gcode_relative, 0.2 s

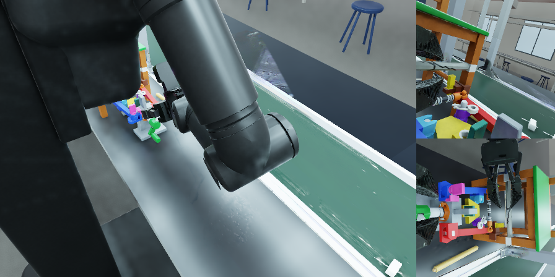R 128 163 138, -5 85 -52, 100 5 -1, 32. L 109 379 150, 84 52 -18, 2 -35 -94, 27. Camera -169 -601 717, 42 62 -66, 83 -56 0

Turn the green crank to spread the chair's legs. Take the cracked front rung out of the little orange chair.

T1 G91 G1 X-1.9 Y-16.6 Z-18.3 A1.5 B-0.4 C0.4 S32.4
T2 G91 G1 X0.0 Y0.0 Z0.0 A0.0 B0.0 C0.0 S26.8
